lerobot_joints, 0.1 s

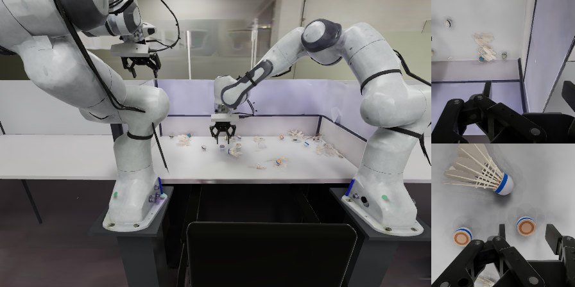R joints 23 46 29 -94 -29 131 62, 458 104 39, 0 -3 -100, -3 100 -3, 55. L joints 1 -64 8 -162 5 126 4, 344 444 388, 46 -1 -89, 2 100 0, 88. Camera -612 118 483, 92 2 -39, 2 -100 0
{"right_j1.pos": 22.7, "right_j2.pos": 46.2, "right_j3.pos": 29.3, "right_j4.pos": -93.7, "right_j5.pos": -28.9, "right_j6.pos": 131.3, "right_j7.pos": 61.5, "right_grip.pos": 62, "left_j1.pos": 1.2, "left_j2.pos": -63.6, "left_j3.pos": 7.6, "left_j4.pos": -161.6, "left_j5.pos": 4.7, "left_j6.pos": 125.7, "left_j7.pos": 4.2, "left_grip.pos": 99}

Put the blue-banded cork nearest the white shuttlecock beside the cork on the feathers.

{"right_j1.pos": 23.0, "right_j2.pos": 47.4, "right_j3.pos": 28.8, "right_j4.pos": -93.7, "right_j5.pos": -29.5, "right_j6.pos": 133.7, "right_j7.pos": 61.9, "right_grip.pos": 61, "left_j1.pos": 1.2, "left_j2.pos": -63.6, "left_j3.pos": 7.6, "left_j4.pos": -161.6, "left_j5.pos": 4.7, "left_j6.pos": 125.7, "left_j7.pos": 4.2, "left_grip.pos": 99}
